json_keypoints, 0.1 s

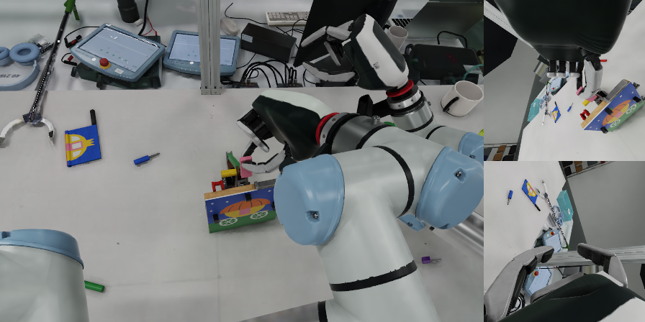R 700 -189 381, 27 92 -27, 34 18 92, 33, tips 26 106 205, 30 152 206, 11 102 144, -14 105 142, -31 108 141. L 508 -59 280, -14 65 -75, 99 10 -10, 9, tips -27 106 206, -30 130 207, -15 98 148, 10 103 143, 26 109 141. Camera 189 -13 804, 52 -6 -85, -5 -100 4
{"right": {"points": [668.3, -300.3, 413.4, 691.2, -194.0, 356.0, 709.2, -184.6, 405.2], "thumb": [26.0, 105.9, 204.9], "index": [29.8, 151.8, 206.4], "middle": [11.0, 102.3, 144.2], "ring": [-14.0, 104.6, 142.1], "little": [-31.4, 107.9, 141.2]}, "left": {"points": [525.0, -136.9, 369.5, 522.7, -57.4, 278.5, 494.2, -60.2, 281.4], "thumb": [-27.1, 105.9, 206.4], "index": [-30.1, 129.9, 207.2], "middle": [-14.5, 97.9, 147.9], "ring": [9.8, 103.3, 143.4], "little": [26.4, 108.6, 140.5]}}

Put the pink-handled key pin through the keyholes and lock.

{"right": {"points": [668.2, -300.2, 413.4, 690.4, -194.5, 353.4, 710.1, -184.1, 407.4], "thumb": [25.7, 106.8, 204.4], "index": [29.8, 151.6, 206.3]}, "left": {"points": [522.5, -136.8, 370.3, 517.2, -57.4, 279.9, 497.4, -59.3, 281.6], "index": [-30.1, 130.0, 207.3], "ring": [9.7, 103.3, 143.1]}}
